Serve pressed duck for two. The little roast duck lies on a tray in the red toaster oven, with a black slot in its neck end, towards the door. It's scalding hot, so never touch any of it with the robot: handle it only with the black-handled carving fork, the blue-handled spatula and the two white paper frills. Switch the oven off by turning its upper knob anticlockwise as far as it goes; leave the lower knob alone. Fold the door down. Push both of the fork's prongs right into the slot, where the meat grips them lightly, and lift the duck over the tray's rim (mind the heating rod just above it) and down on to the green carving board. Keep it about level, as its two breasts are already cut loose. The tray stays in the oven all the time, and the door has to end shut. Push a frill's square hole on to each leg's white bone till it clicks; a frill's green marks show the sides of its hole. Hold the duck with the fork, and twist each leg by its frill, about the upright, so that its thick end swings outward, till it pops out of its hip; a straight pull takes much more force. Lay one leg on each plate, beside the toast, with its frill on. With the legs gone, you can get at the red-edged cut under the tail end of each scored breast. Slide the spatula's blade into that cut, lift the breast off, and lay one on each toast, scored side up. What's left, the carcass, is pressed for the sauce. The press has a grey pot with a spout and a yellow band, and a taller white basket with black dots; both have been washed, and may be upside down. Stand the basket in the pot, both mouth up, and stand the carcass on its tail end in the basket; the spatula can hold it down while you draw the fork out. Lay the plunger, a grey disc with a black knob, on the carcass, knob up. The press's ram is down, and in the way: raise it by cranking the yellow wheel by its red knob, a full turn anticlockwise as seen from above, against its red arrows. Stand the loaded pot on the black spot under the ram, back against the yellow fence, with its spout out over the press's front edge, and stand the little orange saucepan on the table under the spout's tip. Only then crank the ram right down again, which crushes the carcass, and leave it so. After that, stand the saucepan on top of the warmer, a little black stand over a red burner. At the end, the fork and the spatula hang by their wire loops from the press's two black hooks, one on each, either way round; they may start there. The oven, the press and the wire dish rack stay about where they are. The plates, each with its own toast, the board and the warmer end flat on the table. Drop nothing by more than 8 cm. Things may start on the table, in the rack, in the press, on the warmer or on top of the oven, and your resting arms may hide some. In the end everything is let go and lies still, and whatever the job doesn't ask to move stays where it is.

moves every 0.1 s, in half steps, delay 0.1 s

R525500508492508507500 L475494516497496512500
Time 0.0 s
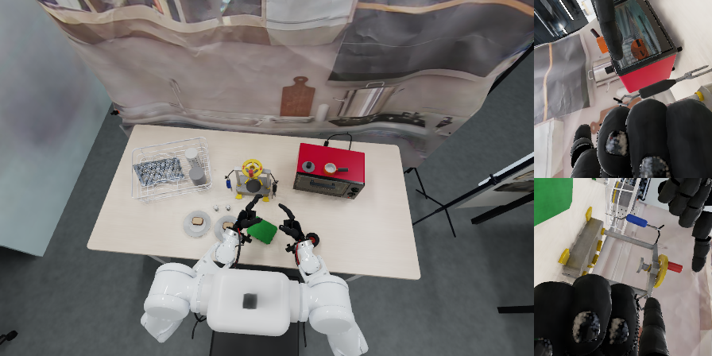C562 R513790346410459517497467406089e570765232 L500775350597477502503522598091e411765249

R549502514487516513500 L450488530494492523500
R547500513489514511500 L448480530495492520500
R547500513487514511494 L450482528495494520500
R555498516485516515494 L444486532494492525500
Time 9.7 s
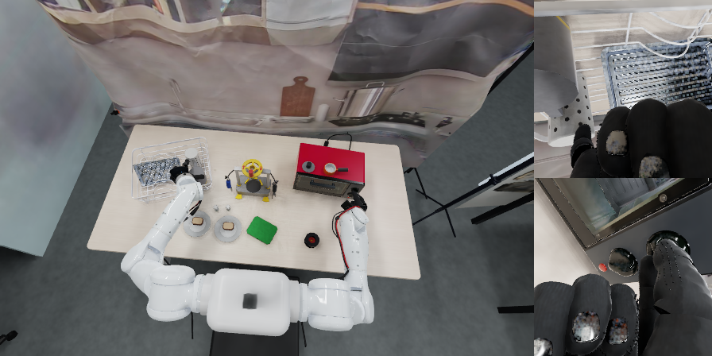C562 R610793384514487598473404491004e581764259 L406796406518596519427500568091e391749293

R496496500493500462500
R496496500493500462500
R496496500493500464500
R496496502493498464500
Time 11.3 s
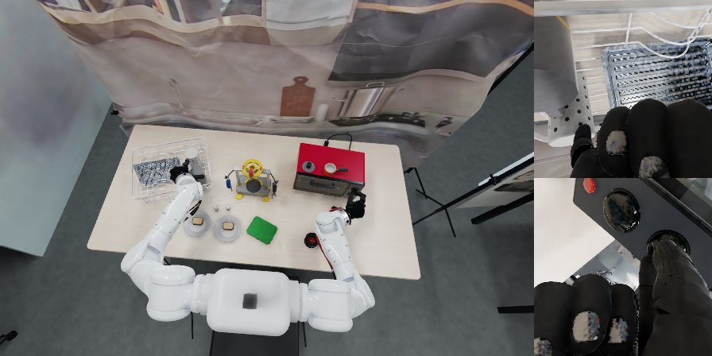C562 R609791383504498600402481504003e581764267 L406796406518596519427500568091e391749293

R494500502493500464500
R494500502496500478500
R496500502e488506501
R496500504e490506497
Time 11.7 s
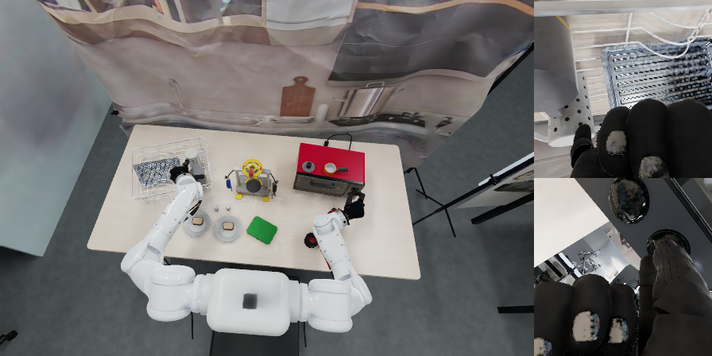C562 R609791383505500600400501505002e579764269 L406796406518596519427500568091e391749293

R496500502
R496500502
R496500502
R496500502
R496500502
R496500502500498502514 L507530510500506500500
R496500500500498502512 L511558517502512500500
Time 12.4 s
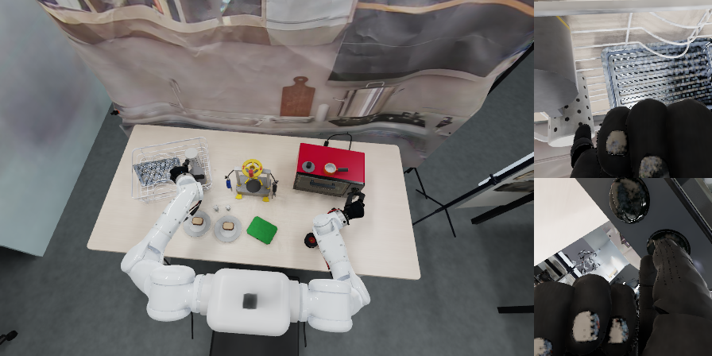C562 R609791383505501600400501505004e578765269 L406797406518596520428499569091e391749293

R496500500502498502506 L509550507500508500500
R498500498502500500513e483510491 L502536502
R498500496500500500513e481512487 L507532508
R496504478498500502506 L506526504498500498460
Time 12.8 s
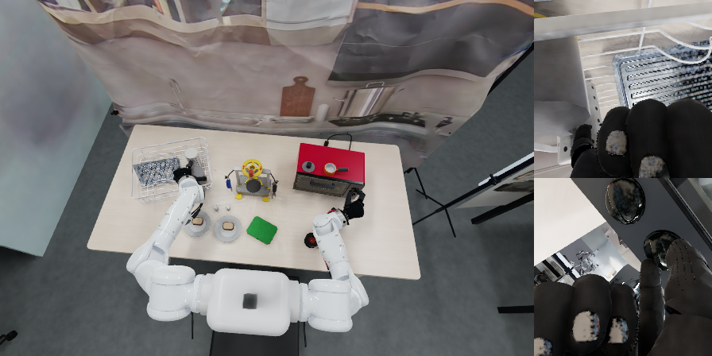C562 R608791383504500600400501504018e577766267 L407805409519596520431499572091e395752293

R498500466 L504512500498500500460
R491500459 L502490494496500500460e502504496
R491498459e485510455 L502472494496500500460e496498494
R494498476e478512470 L504450498500500498460
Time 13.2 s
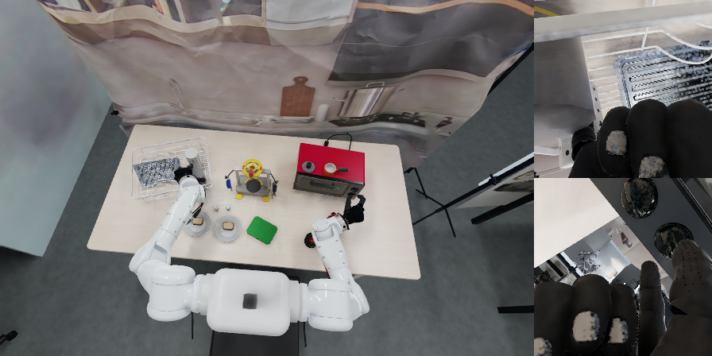C562 R607791377504500600400501504022e577767262 L408805409518597518431499573075e396753294

R497504490 L500434502502500500460
L498430504
L500438504
L502448504
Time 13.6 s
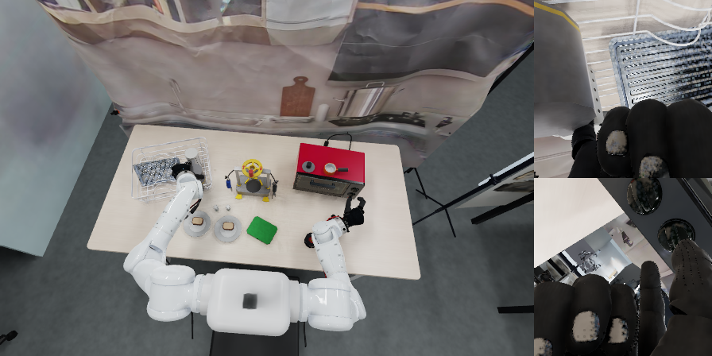C562 R607791375504501600400500504022e574768259 L408795408519597518431500573074e393750294

Re484508495 L500470502
Re479508493 L500474502
L500476500e502502500
L500472502e504504500
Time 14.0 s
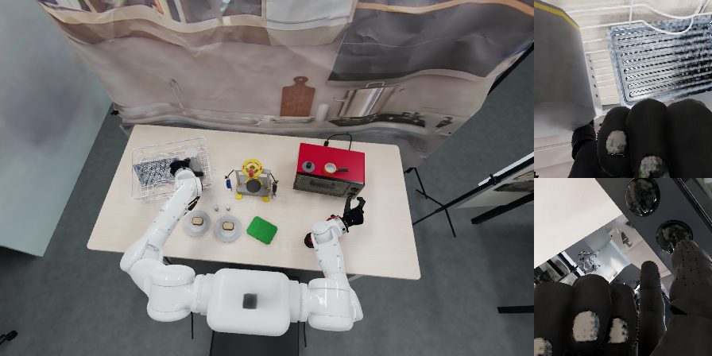C562 R606791375504500600400500504022e572769258 L408787409519597518431499573074e391748295

L504480502
L502484500
L502482502
Re486506497 L498482502
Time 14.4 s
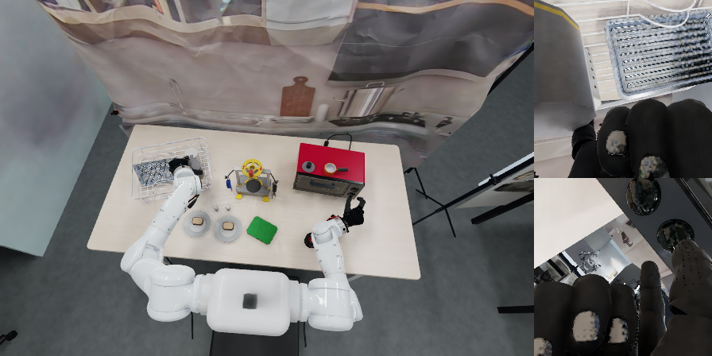C562 R606791375504500600400500504022e571769258 L408783409519596518431500573074e391748295

Re484506497 L500482502
R504500498 L500488500
R502498498 L500492502
L498496500
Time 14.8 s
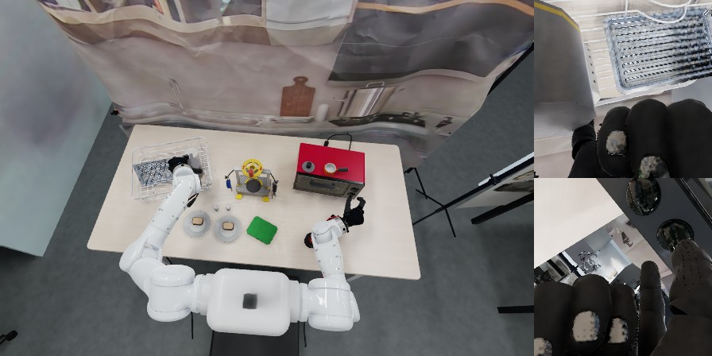C562 R606791375504500600400500504022e570770257 L408781409519596519431499573074e390747295

hold
hold
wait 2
R486502495496492504500 L516502477501506492490
R469502492495482508500 L535504451505510484490
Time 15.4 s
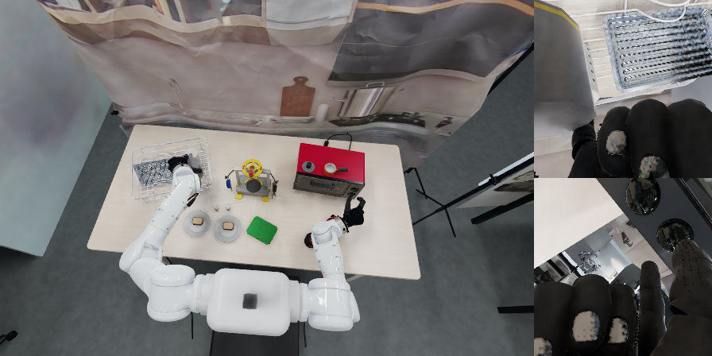C562 R606791375503501600400499503022e570770257 L409780408520596519432500573074e390747294

R459502489493478509500 L542504439507512481490
R471502492494486504500 L527502460505508490490
R471502492494486506500 L527502462505508490490
R465502490493482509500 L539502451505512484490
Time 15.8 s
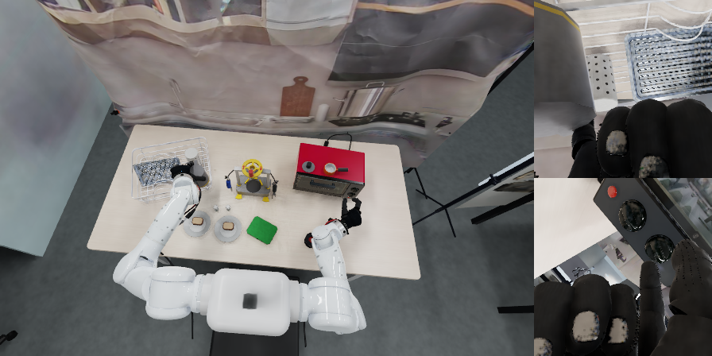C562 R600792373492505600400495493022e573768251 L415781399530593520437504577074e386748285

R459502487491478509500 L546506441505514480490
R471502492494486504500 L527502462505508488490e505516454
R471502492494486504511 L529504462505508488490e511518453
R461502491493480509511 L545504455507512481490
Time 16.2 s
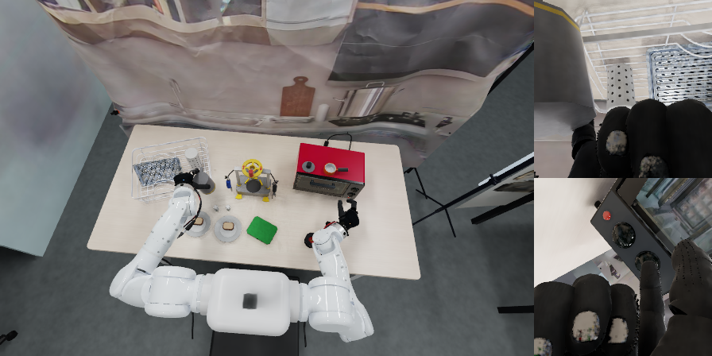C562 R594792372480509598402489481022e577765246 L422782390541589521443507582074e385750275

R457502487491476511505 L550508444504514478490
R455502487491476511508 L550506446506514477490
R455502487491476509507 L551506450506514477490
R459502489491478509500 L549506452507514479490
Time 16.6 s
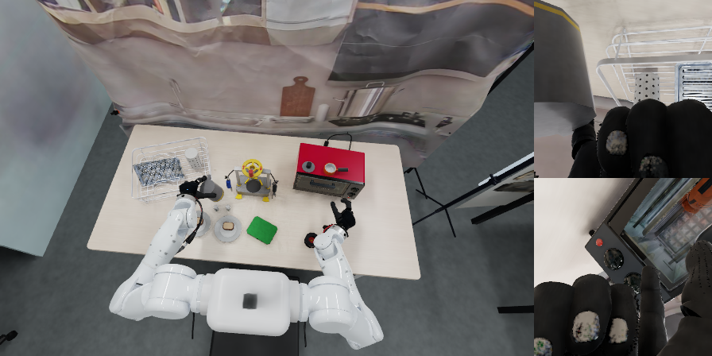C562 R586793369465513593407481468035e583761242 L431782381555581520453510588074e387753263

R457502487491478509508 L549506456507514479490
R453500485491474511508 L555508456506514475490
R459500489493478509500 L547508462505512480490
R461500489491478509508 L550508464507514479490
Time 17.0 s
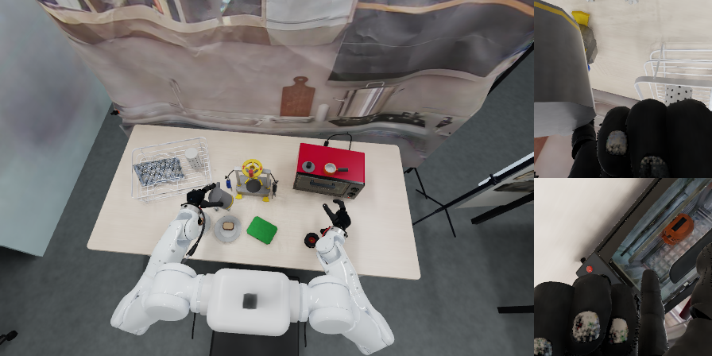C562 R576793367447516583417471453045e589755239 L443784371571569516466513593074e391754252

R453502487489474511507 L558504466508516475490
R461500489493480509500 L546510471505512480490
R461502489493478509508 L550512472505512480490
R451504486489474511508 L560510472506516473490
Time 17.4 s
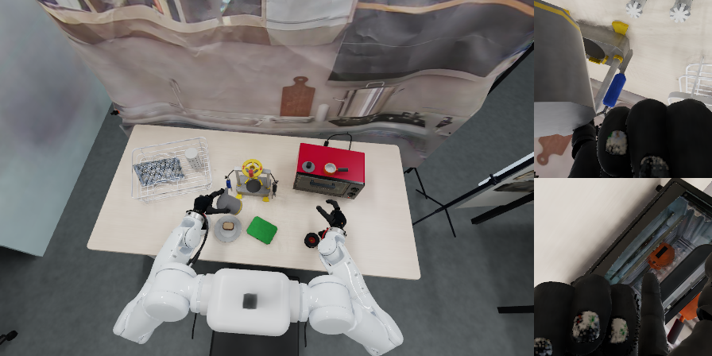C562 R567794364433517572427462442053e594750238 L454784365581557512478511597074e394755247

R463502489491480509500 L548512476503512480490
R459500489493478509507 L549512482505512480490
R451502488489472511507 L565508483508518473490
R463502491493480509500 L549510486505514480490
